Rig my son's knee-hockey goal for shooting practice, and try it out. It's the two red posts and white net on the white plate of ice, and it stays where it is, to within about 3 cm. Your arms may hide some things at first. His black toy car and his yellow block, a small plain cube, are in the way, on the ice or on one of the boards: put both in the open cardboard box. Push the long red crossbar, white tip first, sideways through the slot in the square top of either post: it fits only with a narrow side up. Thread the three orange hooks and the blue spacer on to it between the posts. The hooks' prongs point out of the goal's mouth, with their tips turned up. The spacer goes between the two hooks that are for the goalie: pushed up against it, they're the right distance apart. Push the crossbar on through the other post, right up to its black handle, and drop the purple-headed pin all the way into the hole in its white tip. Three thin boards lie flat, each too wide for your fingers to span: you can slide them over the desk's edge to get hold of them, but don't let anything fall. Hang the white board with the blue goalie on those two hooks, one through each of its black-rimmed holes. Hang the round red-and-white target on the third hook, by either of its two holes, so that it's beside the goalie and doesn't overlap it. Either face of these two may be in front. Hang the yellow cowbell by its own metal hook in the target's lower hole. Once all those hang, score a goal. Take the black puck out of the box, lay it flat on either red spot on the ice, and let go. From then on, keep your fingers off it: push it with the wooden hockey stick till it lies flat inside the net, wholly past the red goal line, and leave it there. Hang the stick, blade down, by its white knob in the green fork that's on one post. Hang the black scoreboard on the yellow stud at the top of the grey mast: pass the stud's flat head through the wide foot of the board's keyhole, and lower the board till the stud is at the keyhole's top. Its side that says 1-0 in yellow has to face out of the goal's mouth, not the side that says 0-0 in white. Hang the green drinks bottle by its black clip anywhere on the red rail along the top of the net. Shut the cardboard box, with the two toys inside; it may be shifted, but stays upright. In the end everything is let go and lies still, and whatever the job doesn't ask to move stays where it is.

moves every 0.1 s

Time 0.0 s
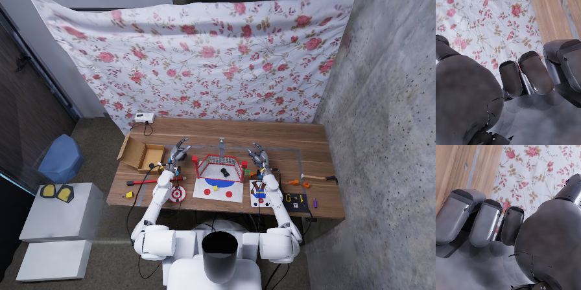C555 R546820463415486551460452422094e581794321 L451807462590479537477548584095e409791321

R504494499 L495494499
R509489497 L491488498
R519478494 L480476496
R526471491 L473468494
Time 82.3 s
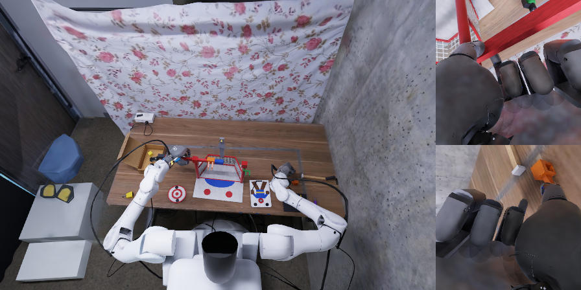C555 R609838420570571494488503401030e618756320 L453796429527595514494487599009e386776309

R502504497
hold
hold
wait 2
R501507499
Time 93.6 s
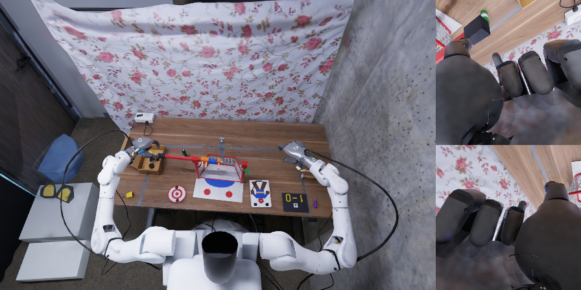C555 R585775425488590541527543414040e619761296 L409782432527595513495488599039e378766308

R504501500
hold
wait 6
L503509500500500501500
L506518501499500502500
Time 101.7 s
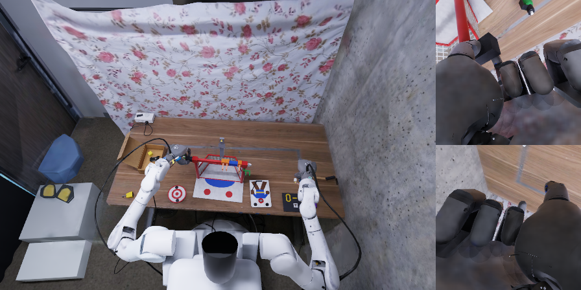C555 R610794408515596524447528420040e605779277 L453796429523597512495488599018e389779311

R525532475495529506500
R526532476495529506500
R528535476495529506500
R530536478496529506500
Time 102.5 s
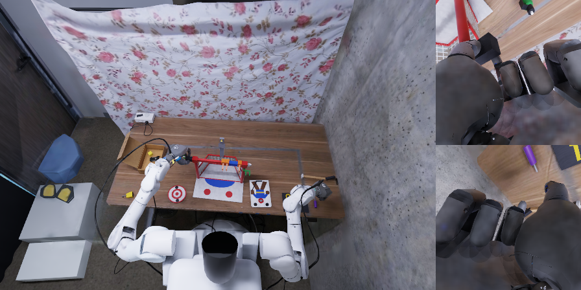C555 R637823386511599500402511485040e582797290 L453796429523597512495488599018e389779311

R522549484501526510496
R520540489501522507500
R514526494500515503500e471506527
R509516498501509502500e471505522
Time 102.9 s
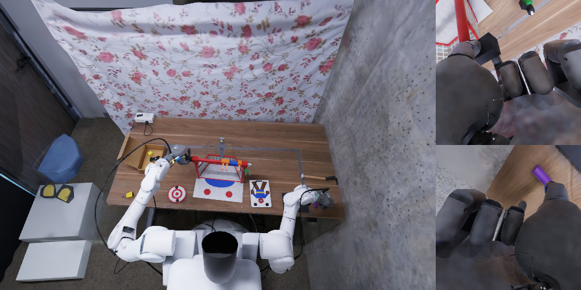C555 R644837381504600499401504512039e569802300 L453796429523597512495488599018e389779311

R501508501501504502500
R500503501
R500499502
hold
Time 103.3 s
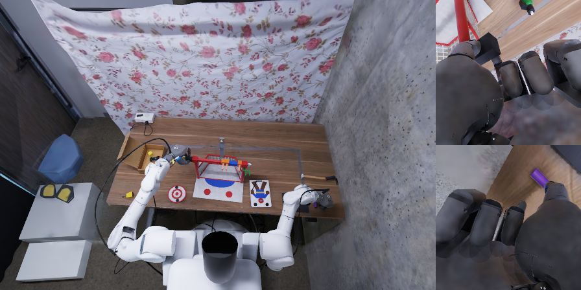C555 R644839381502600499401502515039e566802303 L453796429523597512495488599018e389779311

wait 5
R500506501
R501512501
R500521501
R500526501e484502504
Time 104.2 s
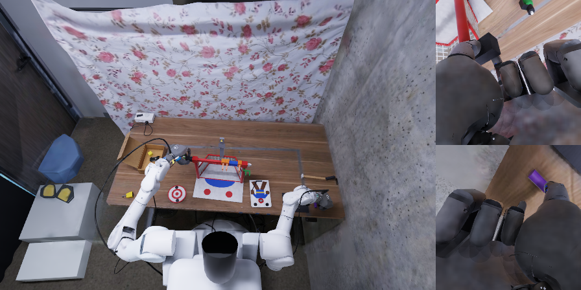C555 R645843382503600500401503514039e565802303 L453796429523597512495488599018e389779311

R499525500500500501495e483502504
R497521501501500502495
R500515500501500501494
R500512499
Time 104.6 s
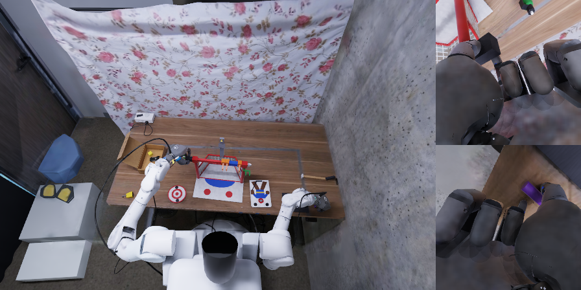C555 R645852382502600500401502514031e560803304 L453796429523597512495488599018e389779311

R500507498500501500470
R500503499500501500472
R501501500500500500492
R500500499500500500492
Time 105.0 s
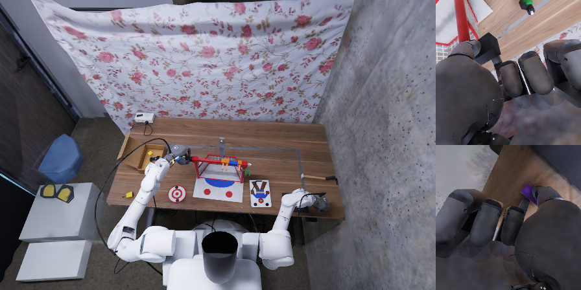C555 R645853382502600500401502514011e560803304 L453796429523597512495488599018e389779311

R500500499500500500492
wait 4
R500491500
R500482500
R498467502499498494492
R494457504499497490492
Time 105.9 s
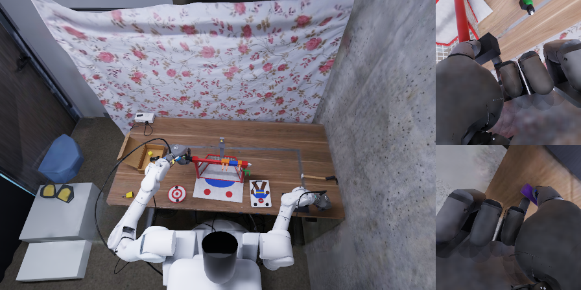C555 R644844382507600499401507514011e559803303 L453796429523597513495488599018e389779311

R481460509499493480492
R472465511498490471492e467502480
R459475511496488471492e466501476
R458477509496488472492
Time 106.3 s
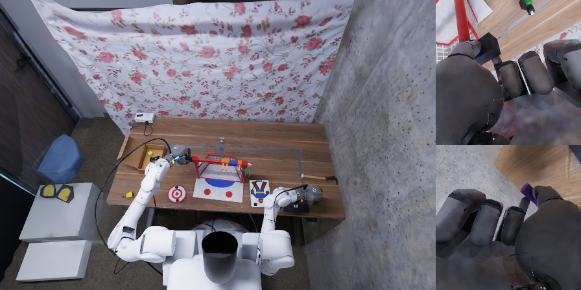C555 R635827386546589499411546500011e551803296 L453796429523597512495488599018e389779311

R460476509496487471492
R459477510495487471492
R458477511495486471492
R458476512495485471492
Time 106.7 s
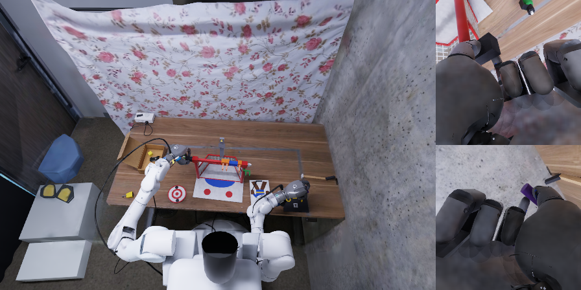C555 R619814391579561507440578483011e547803288 L453796429523597512495488599018e389779311

R459475511495484471492
R459475511495484471492
R459476511495483472492
R459476512494482472492
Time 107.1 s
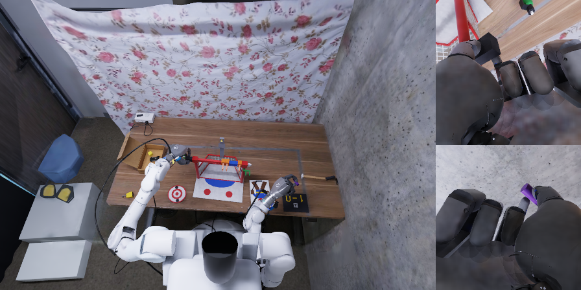C555 R602802397593526524482593468011e551802281 L453796429523597512495488599018e389779311

R459476512494481472492e512496477
R459477512494481473492e514495477
R461478509494481474492
R462477510494480473492
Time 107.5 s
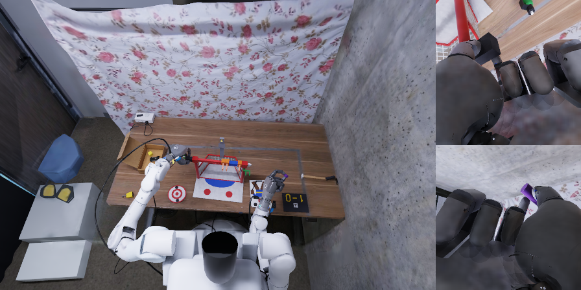C555 R585792402587494549528588461010e560800273 L453796429523597512495488599018e389779311

R460477511493479473492
R459477512492478474492e545484482
R460477511492477475492e550479486
R462479510492477476492
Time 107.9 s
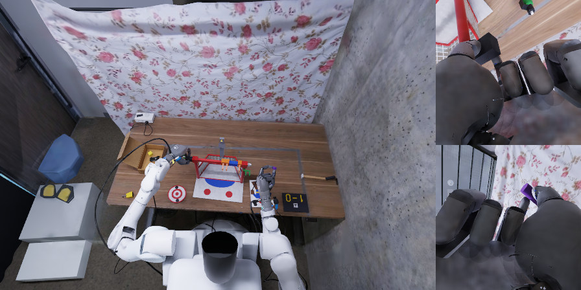C555 R569784408561475575567567467010e579793267 L453796429523597512495488599018e389779311

R461481510492477476492
R461481510491476476492
R462482511490476477493
R462483510490476477493
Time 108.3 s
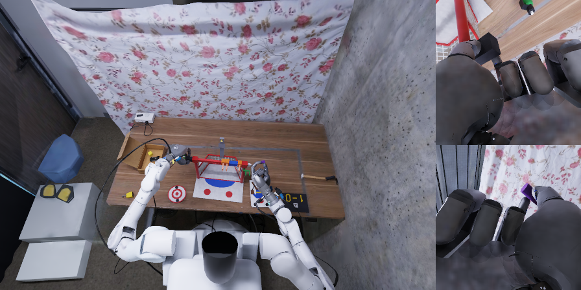C555 R554778414525475594591538486010e602779271 L453796429523597512495488599018e389779311

R464486510489476478493
R466487510489476479493e545449542
R472493509491480482493e533457542
R477499508493483484493
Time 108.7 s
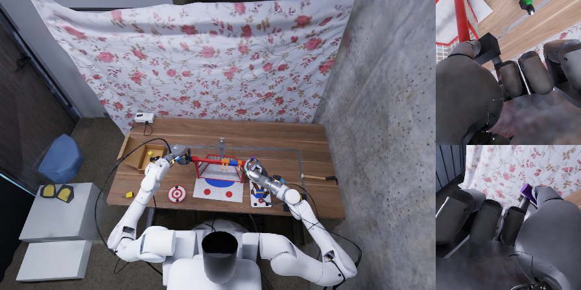C555 R541777417490490599598514511010e617763283 L453796429523597512495488599018e389779311

R488506506497491491493
R498507505501497497493
R500507502
R501502501
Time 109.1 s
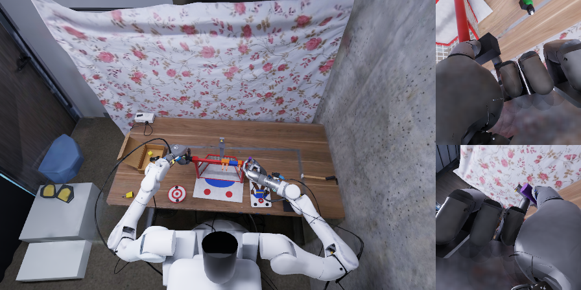C555 R540780418484492598598509517010e619760289 L453796429523597512495488599018e389779311

R500498501
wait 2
R500501501499501497493
R500503500497501494493
R499503499497500493493
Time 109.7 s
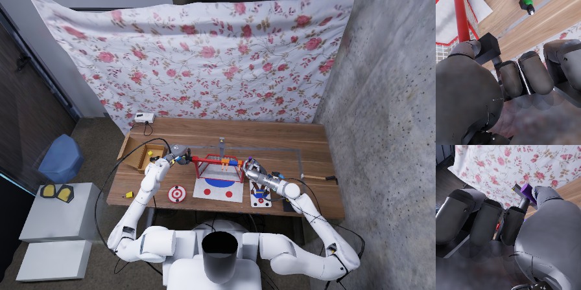C555 R540780418485494599599506515010e620758289 L453796429523597512495488599018e389779311

R499504499497500493493
R500506499497500495493
R499506499499500497493e497507498
R499505499e496512497
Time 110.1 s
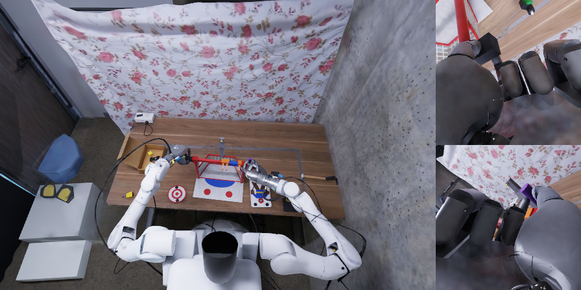C555 R540783418485499599599498515010e621757290 L453796429523597512495488599018e389779311

R499503500
R500504501
R500504500
hold
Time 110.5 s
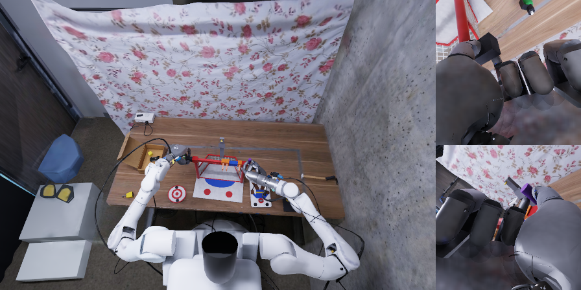C555 R540784418485499599599499515010e620759289 L453796429523597512495488599018e389779311

hold
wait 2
R500503500
R499506501
R500507501
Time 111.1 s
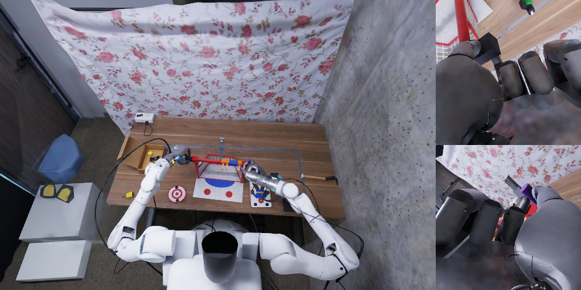C555 R540785418485498599599499515010e620759289 L453796429523597512495488599018e389779311

R501507501
R501507500
R501506500
R501502500
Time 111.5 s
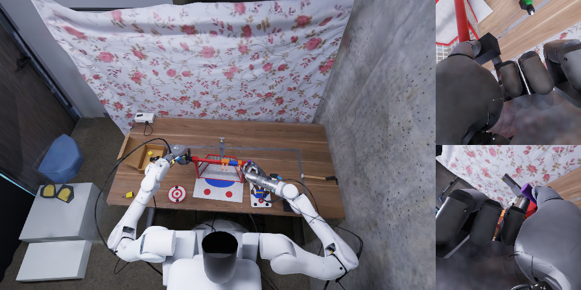C555 R540788418485498599599499515010e619760289 L453796429523597512495488599018e389779311

hold
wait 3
L501499500500500500524
L501499500500500500524
L501500500500500500517
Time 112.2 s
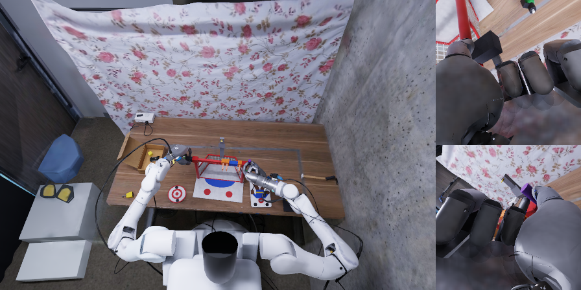C555 R540788418485498599599499515010e619760289 L454795429523596513495488599034e389779311

L498501500
L497501500
L498501500
hold
L497492499
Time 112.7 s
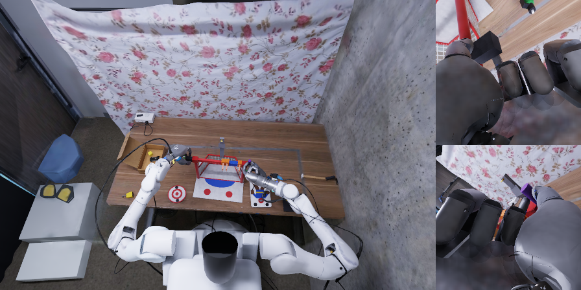C555 R540788418485498599599499515010e619760289 L454795429523597512495489599035e389779312

L495484498
L499468497500501500500
L504458496499501500500
L523452497498502500500
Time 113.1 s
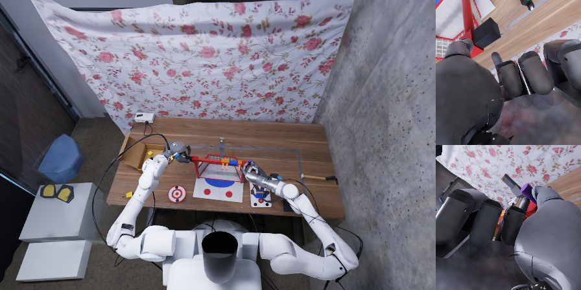C555 R540788418485498599599499515010e619760289 L454785427523597508495493600035e388776317

L541452497497503500500
L558461497497504499507
L564468499497504499507
L569484498496505499506e519479556
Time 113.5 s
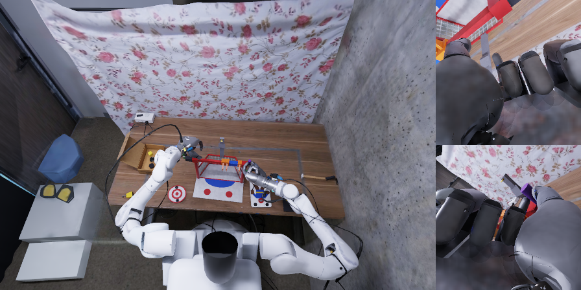C555 R540788418485498599599499515010e619760289 L475774425525597500498501600041e395773336

L571494498497505499500e521479551
L558506498497505501500
L549513498497504501500
L533512498497502500500
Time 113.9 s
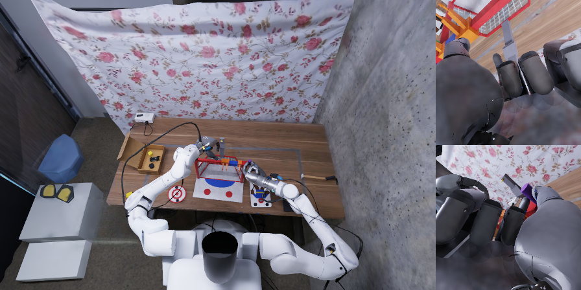C555 R540788418485498599599499515010e619760289 L496777424524597494502506600043e403769350

L523509497498502500500e505491512
L510503500e497490507
hold
L499498502
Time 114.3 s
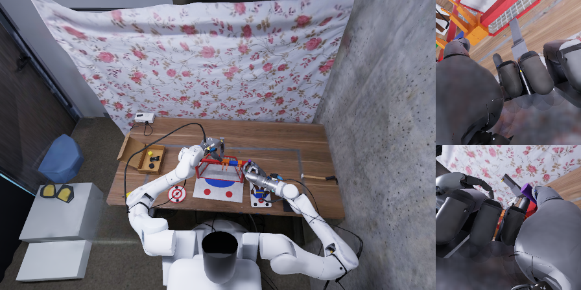C555 R540788418485498599599499515010e619760289 L500778424524597493504507600043e404767352

hold
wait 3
L501506500
L503512500499500499500
L505522500497500500500
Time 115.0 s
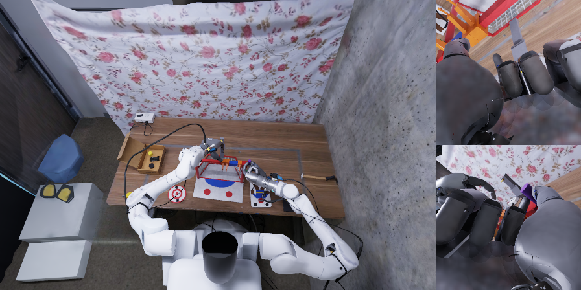C555 R540788418485498599599499515010e619760289 L500781424525597492503507600043e404768352

L506529500496501500500e499503497
L507526498e498502497
L503521498
L503515498500500500493
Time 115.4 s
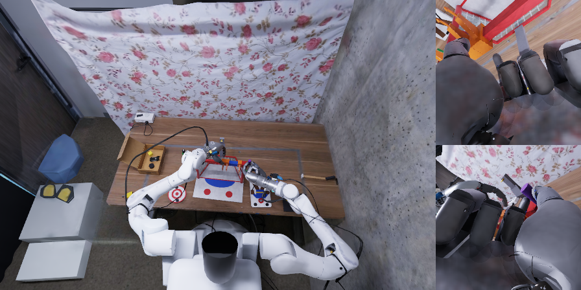C555 R540788418485498599599499515010e619760289 L503790424525596490504509599043e404769350

L503514498499500500493
L502509498499500500460
L501503499500500500462
L501501500500500500482
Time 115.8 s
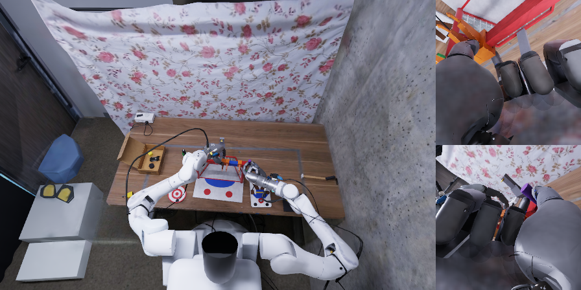C555 R540788418485498599599499515010e619760289 L503792424525596489504510599022e404770349

L500501500500500500482
L500501500500500500482
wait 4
L492501500
L484501501
L477501502
L475501502
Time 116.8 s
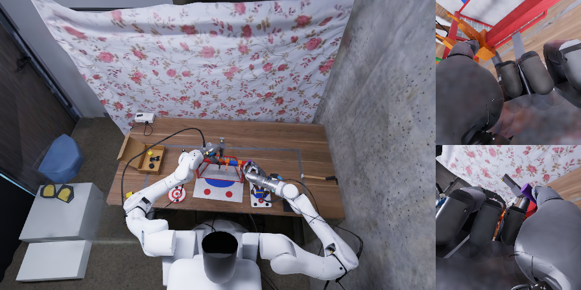C555 R540788418485498599599499515010e619760289 L498792424525596489504510599022e400770347

L475501503
L475501503
L475501502
L474501502
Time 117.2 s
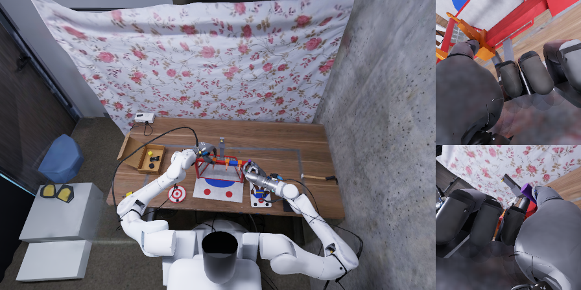C555 R540788418485498599599499515010e619760289 L489792425525596489505510599022e394768342

L474501502
L475501502
L475501503
L474501503
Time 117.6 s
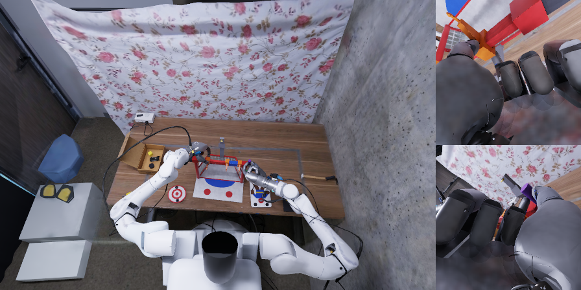C555 R540788418485498599599499515010e619760289 L480792426525596489505510599022e389766337

L474500503
L474500503
L478501502
L481501502
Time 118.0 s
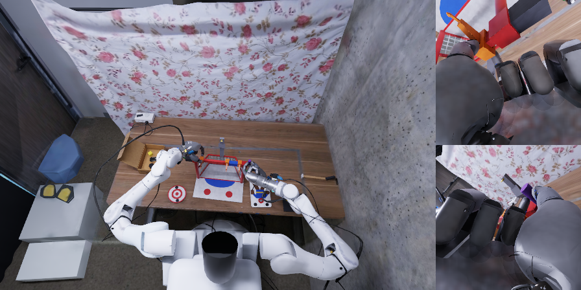C555 R540788418485498599599499515010e619760289 L472792427525596489504510599022e385763333

L490500501
L495500500
hold
hold
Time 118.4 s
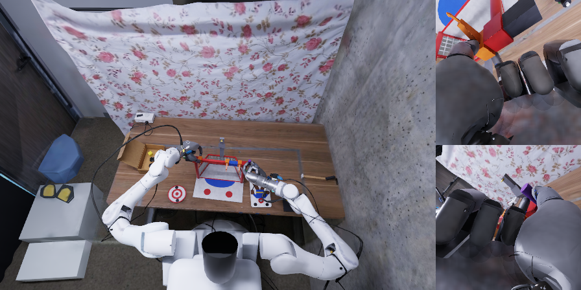C555 R540788418485498599599499515010e619760289 L469792428525596489504510599022e384763332

hold
hold
R500500500499500500526 L500500499500500500520
R500500500499500500526 L500500500500500500520
R499500500500500500517 L500500500500500500515
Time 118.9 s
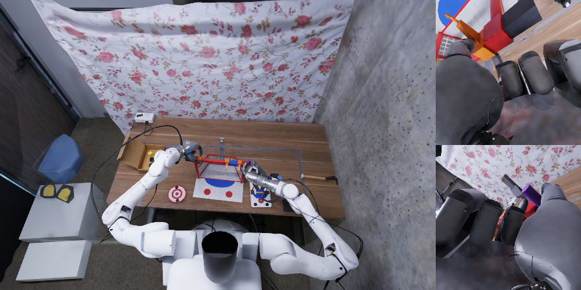C555 R540788418485499599599499515028e619760289 L469792428525596489504510599034e384762332

hold
hold
hold
hold
R502499492 L498492501
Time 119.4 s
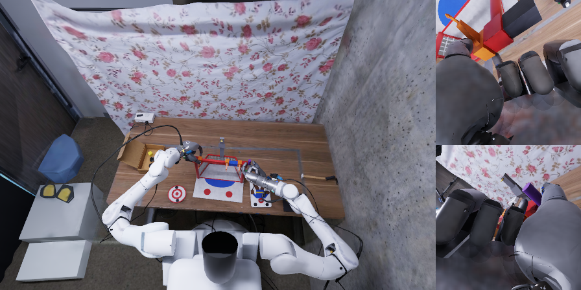C555 R540787418485499599599499515029e619760288 L469792427525596489504511599035e383762332

R503500482 L496483502
R518508475493506504500 L485470505504501501500
R533516473486511508500 L476463507507503501500
R542522478480516512500 L458465509512505503500
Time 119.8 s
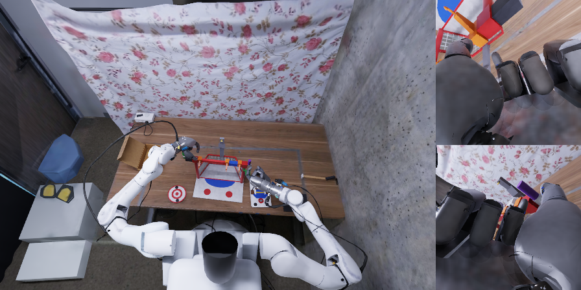C555 R548789410495509599600508504029e618759277 L464781428524597494509504600035e380757329

R545524484477519514500 L444471511515506504500
R542522490477521515500 L433485509516506505500
R538521494478521514500 L429495507516507505500
R533520498478520514505 L428507504516507506506e496508468
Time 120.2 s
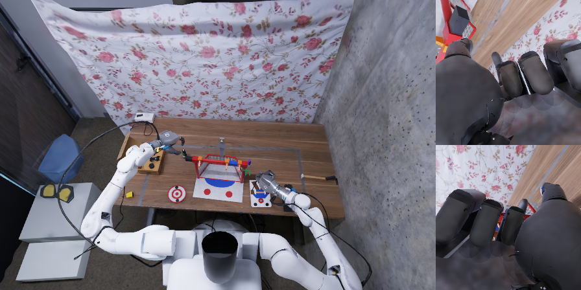C555 R564799406517543589592526470030e616760269 L440772432519597517523479595037e373749316

R530519502479519514505 L428512505516507506506e503522478
R527517507480519514500 L439510505515506502505
R525517510479520514500 L447506505514506501500
R519518512479519513500 L464502503510504501500
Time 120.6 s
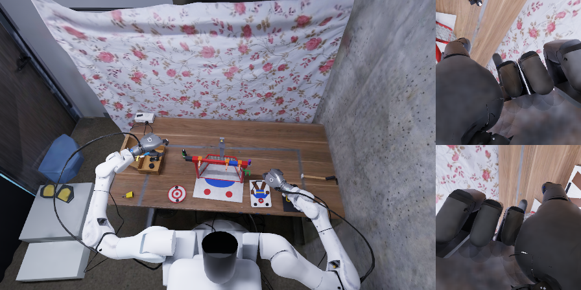C555 R574808407526573563572529437033e616761275 L418776434517592535535461585042e374754311

R515518514479519513500 L475500504506502501500
R510521515479519513505 L490497502504501500500
R508521517479519513505 L495497502e503506503
R503523518479519514500 Le503506502
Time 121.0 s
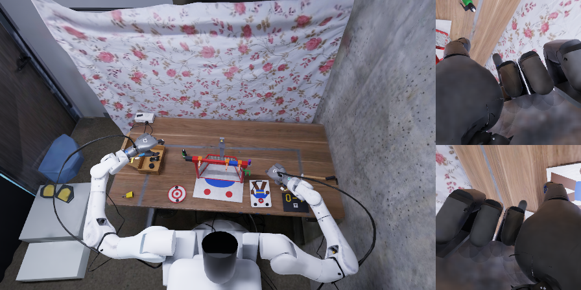C555 R577818411521594528545516412037e619761289 L414776435517591539536458583042e374755312

R501523519480519514500 L501498501
R496524518479519513500 L500498501
R492525519479519513500
R486525520480519514500
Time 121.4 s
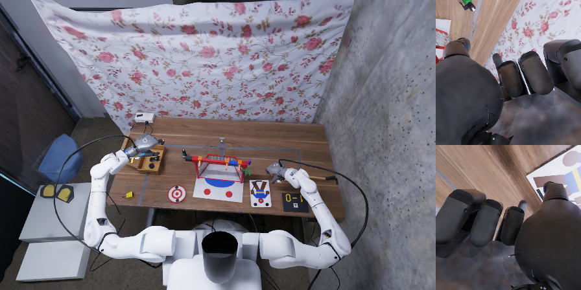C555 R576831415505600492517492402037e617765305 L414776435517591539536458583042e375756312

R481526520480519515500
R475525517482517514505
R473522515485515513505
R478515511490510509500
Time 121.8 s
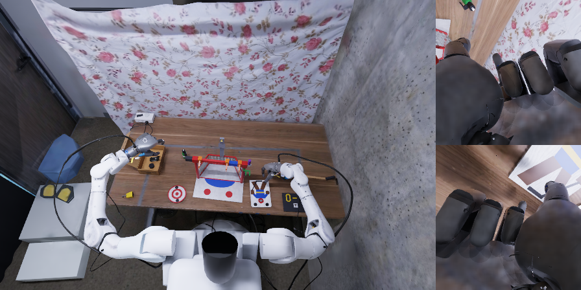C555 R568842420483594470497469405041e609774317 L414775435517590539536457583042e375756312

R484510507494507506500
R491503504497503503500
R496501501
hold
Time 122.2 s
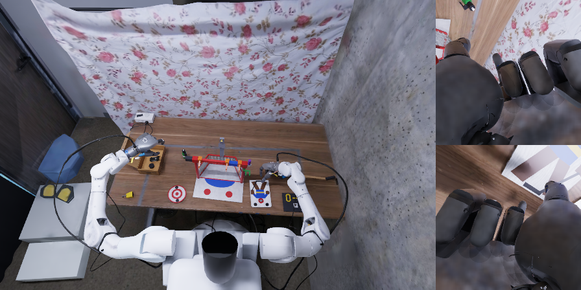C555 R566843421478592467494465407041e606776320 L414775435517590539536457583042e375756312

hold
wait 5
R499509499
R499517499
R499520498
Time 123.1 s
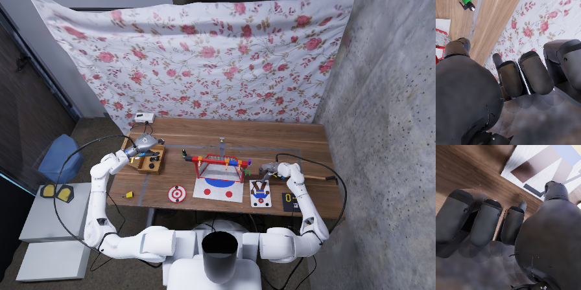C555 R565847421478592467495465407041e605777320 L414775435517590539536457583042e375756312

R500519497
R500512498
R500506498
R500502495
